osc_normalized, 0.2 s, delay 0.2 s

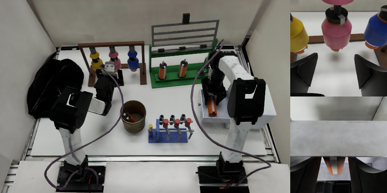R 325 -293 81, -13 0 -99, -5 -100 0, 50. L 487 193 105, 99 -7 -8, -7 -100 1, 73. Camera -178 14 954, 52 1 -85, 0 -100 -2

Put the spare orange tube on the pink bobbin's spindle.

[-0.001, 0.003, 0.036, 0.000, -0.028, 0.000, 1.00, 0.000, 0.000, 0.000, 0.000, 0.000, 0.000, -0.75]
